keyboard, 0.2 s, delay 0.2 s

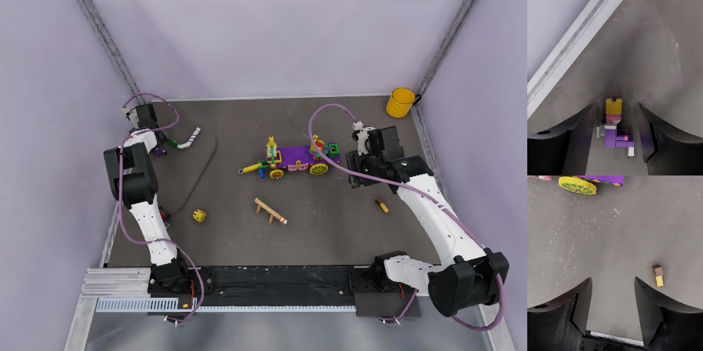R 252 785 430, -15 82 55, 97 0 25, 48. L -471 927 670, -48 71 51, 75 3 66, 46. Camera 954, -4 87 49, 100 4 0

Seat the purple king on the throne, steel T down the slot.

-
